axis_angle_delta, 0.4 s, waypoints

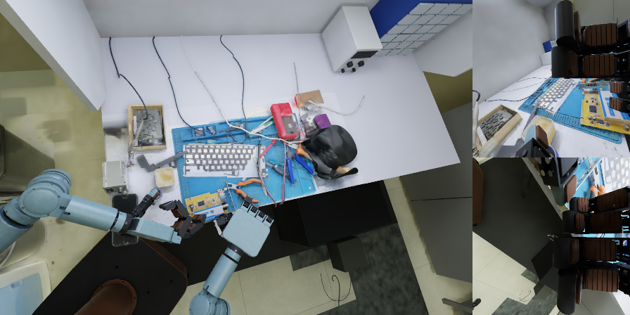R 587 -124 20, 5 -2 -100, -94 33 -5, 0, tips -71 -83 98, -68 -96 101, -39 -86 79, -14 -82 62, 5 -92 53. L 481 57 94, 87 37 -31, 36 -93 -8, 120, tips -79 56 118, -107 190 104, -82 202 100, -12 83 62, 8 92 53. Camera 474 10 750, 32 -2 -95, 60 -77 22

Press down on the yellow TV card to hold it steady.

right thumb: 0.0 0.0 0.1; index: 0.0 0.0 0.0; middle: 0.0 0.0 0.0; ring: 0.0 0.0 0.0; little: 0.0 0.0 0.0
left position: 0.1 0.0 -0.9; rotation: -0.40 -0.43 -0.81 0.3; gripper: 12.1; thumb: 0.0 0.0 0.0; index: 0.0 0.0 0.0; middle: 0.0 0.0 0.0; ring: 0.0 0.0 -0.1; little: 0.0 0.0 -0.1
